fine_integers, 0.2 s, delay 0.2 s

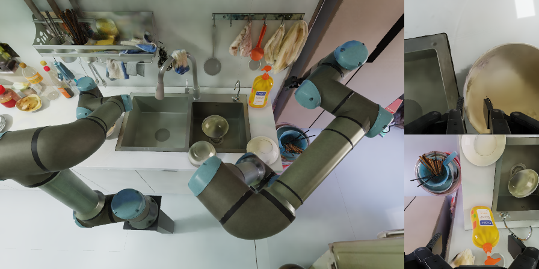R 361 -416 588, 44 -4 -90, 13 99 3, 88. L 477 498 277, 1 8 -100, 30 95 8, 29. Camera -187 15 1229, 50 -3 -87, -8 -100 -2
36137,-41595,58828,1877,26751,-67,8759,47709,49815,27682,-4817,-30965,-1249,2884

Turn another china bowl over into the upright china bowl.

36138,-41596,58831,1877,26750,-67,8760,47944,50282,27892,-5013,-30766,53,2877
